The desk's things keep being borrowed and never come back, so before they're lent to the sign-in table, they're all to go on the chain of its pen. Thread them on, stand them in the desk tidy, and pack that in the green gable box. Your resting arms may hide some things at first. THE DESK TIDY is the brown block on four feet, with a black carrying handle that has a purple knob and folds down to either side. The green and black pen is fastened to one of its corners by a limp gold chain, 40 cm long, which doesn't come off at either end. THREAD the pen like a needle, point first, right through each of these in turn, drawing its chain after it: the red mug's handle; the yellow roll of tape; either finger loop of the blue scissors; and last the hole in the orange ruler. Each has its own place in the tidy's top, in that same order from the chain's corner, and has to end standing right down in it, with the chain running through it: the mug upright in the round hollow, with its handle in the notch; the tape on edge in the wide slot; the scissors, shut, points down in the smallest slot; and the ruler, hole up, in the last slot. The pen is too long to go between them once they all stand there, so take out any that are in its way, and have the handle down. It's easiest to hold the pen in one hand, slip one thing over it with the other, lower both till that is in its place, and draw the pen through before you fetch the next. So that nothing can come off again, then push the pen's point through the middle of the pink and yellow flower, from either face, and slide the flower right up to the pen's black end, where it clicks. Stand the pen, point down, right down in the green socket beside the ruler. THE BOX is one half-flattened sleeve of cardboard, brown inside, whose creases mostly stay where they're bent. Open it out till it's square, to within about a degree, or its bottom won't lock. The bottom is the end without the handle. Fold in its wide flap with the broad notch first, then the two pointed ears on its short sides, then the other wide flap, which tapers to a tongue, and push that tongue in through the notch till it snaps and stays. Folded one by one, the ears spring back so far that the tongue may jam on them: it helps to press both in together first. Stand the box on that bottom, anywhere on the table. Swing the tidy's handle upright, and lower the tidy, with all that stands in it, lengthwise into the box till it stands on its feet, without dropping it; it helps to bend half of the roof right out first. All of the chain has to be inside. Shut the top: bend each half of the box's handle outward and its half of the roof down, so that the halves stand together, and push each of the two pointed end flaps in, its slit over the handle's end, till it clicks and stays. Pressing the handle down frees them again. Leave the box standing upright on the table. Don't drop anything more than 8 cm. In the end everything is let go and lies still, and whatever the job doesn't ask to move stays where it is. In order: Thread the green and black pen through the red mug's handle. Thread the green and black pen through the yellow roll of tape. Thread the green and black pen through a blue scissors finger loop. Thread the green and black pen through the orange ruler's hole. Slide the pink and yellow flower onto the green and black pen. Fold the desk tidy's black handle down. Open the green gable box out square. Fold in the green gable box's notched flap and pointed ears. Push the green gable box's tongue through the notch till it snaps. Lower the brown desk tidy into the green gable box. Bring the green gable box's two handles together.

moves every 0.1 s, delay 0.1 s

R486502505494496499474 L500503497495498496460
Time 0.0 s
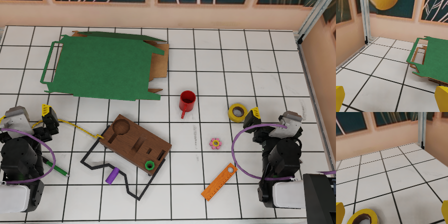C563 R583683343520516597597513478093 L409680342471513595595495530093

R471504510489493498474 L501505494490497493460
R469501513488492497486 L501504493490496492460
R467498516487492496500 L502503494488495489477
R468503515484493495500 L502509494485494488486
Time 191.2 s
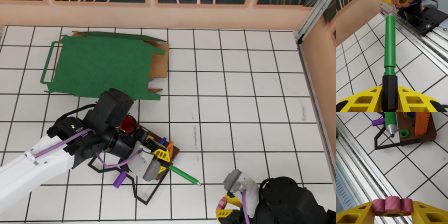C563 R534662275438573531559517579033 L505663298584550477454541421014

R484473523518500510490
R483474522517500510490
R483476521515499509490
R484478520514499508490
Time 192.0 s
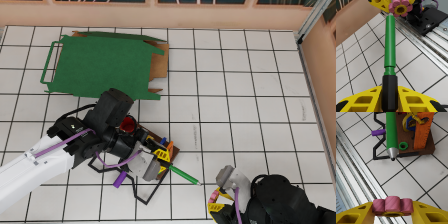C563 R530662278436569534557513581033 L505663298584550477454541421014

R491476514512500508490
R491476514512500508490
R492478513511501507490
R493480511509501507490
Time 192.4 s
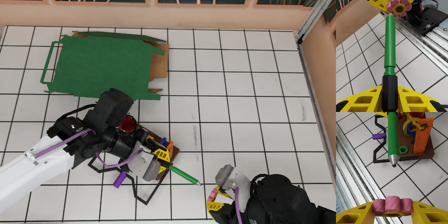C563 R529661279434566536556511582033 L505663298584550477454541421014

R495483508507501506490
R497487505505501505490
R498490503503500503490
R500494501
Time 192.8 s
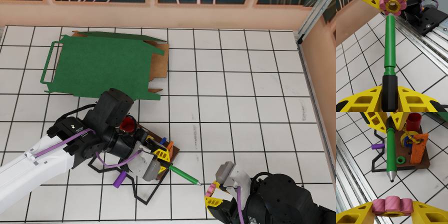C563 R528658281432562540556508582033 L505663298584550477454541421014

R500496500
R500497499
R500497499
R500497499
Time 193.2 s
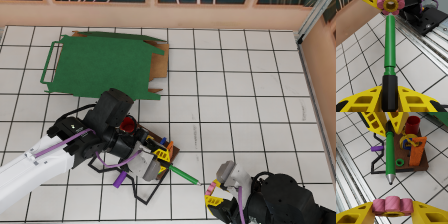C563 R528657282432560541556508582034 L505663298584550477454541421014

hold
hold
R500502499
R500502499
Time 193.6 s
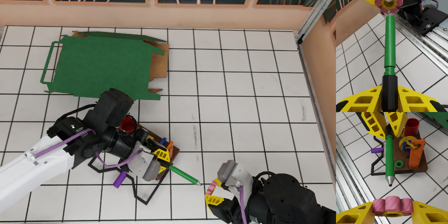C563 R528656282431560542557507582033 L505663298584550477454541421014

R500502499
R500502499
R500502499
R498502499
R497503500500499499490
R495503501
R494503503501499499490
R493503503
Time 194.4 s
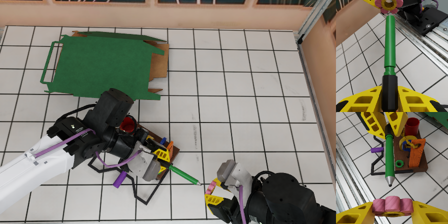C563 R527656282432560541557508582034 L505663298584550477454541421014

R493502503
R493501503
R494502504
R494503504
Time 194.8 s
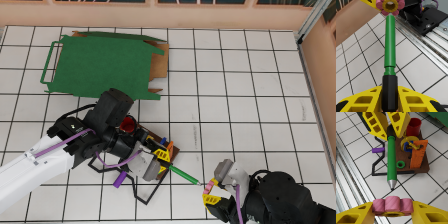C563 R526656282431560541556508583033 L505663298584550477454541421014

R494503504
R495503504
R496503503
R496503503
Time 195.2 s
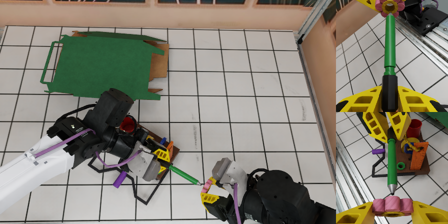C563 R525656283431560541555508583033 L505663298584550477454541421014

R497503502
R497504502
R498504502
R499505502
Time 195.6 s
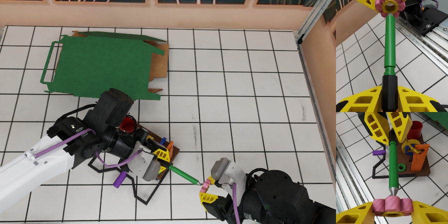C563 R524656283430559541555507583033 L505663298584550477454541421014

R500506502
R501506501
R501504500
R501502500
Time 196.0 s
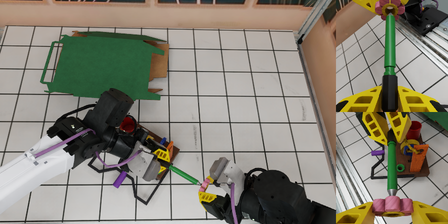C563 R524657284431560541555506583033 L505663298584550477454541421014

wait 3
R499501500
R498501501
R496501502
R495500503
R494500503
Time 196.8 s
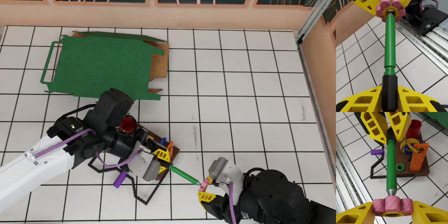C563 R524657284432560541555506583033 L505663298584550477454541421014

R494499503
R494499502499500500490
R494499502
R494499502
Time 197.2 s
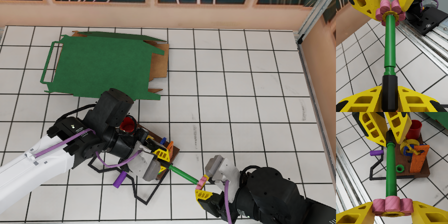C563 R523658285432560541555506583033 L505663298583550477454541421014

R495498502
R495497502 L501498499
R494497502 L501498499
R493497502499500501490 L501498499
